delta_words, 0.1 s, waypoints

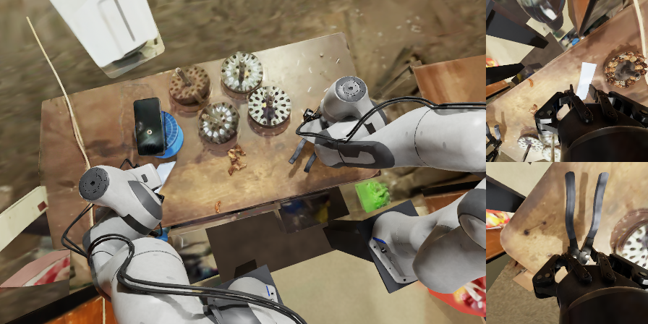R 248 1077 282, 1 100 -3, -87 2 49, 49. L -282 1015 64, 6 100 -1, -95 6 32, 43. Camera 1133, 0 99 16, 100 0 0

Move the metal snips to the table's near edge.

R left 27 up 8 near 63 tipaway 2 cw 20 close 40 L right 98 down 5 near 16 tipnear 2 ccw 6 tipright 1 close 1
